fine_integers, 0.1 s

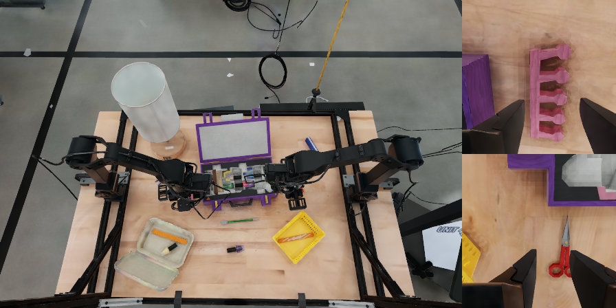R 0 -195 85, 0 0 -100, 99 12 0, 23. L -13 180 40, 0 0 -100, -13 99 0, 41. Camera -299 4 1055, 41 1 -91, 1 -100 -1
-29,-19469,8530,-20803,-23536,-13,2343,-1297,17971,3956,-2046,31329,-34,4084

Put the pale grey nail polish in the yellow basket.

1142,-16326,8317,-20776,-23499,-22,2420,-3286,18463,5972,-3963,31235,32,3232
